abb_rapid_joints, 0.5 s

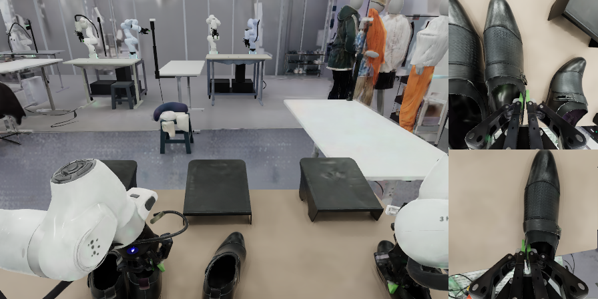R joints -1 -37 5 -172 7 141 15, 322 -389 66, 11 3 -99, -26 -96 -5, 5. L joints -18 -17 -19 -160 -24 164 -36, 377 150 69, 27 -23 -93, 32 -89 32, 8. Camera -93 -1 600, 91 -1 -42, -1 -100 0
T_ROB_R: MoveAbsJ [-1.2,-36.8,5.0,-171.7,7.4,140.5,14.6], vmax, fine, tool0;
T_ROB_R: g_MoveTo 5.4;
T_ROB_L: MoveAbsJ [-18.2,-16.7,-19.2,-160.1,-23.8,163.9,-35.8], vmax, fine, tool0;
T_ROB_L: g_MoveTo 7.9;

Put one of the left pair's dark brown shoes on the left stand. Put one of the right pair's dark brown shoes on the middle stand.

T_ROB_R: MoveAbsJ [0.4,-36.7,7.4,-166.8,8.3,135.9,18.1], vmax, fine, tool0;
T_ROB_R: g_MoveTo 0.0;
T_ROB_L: MoveAbsJ [-15.2,-15.8,-18.8,-153.3,-19.6,158.4,-36.1], vmax, fine, tool0;
T_ROB_L: g_MoveTo 0.0;
